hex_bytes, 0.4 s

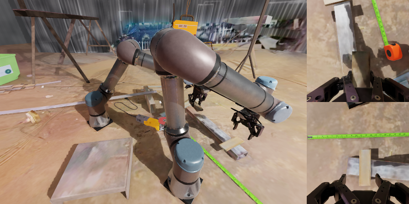R 488 527 546, 0 100 1, -44 -1 90, 80. L 320 532 856, 0 100 0, -98 0 -21, 50. Camera 670, 0 51 86, 100 0 0

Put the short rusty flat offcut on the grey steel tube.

7EA7767648008008000008A473BAA6800800800E36
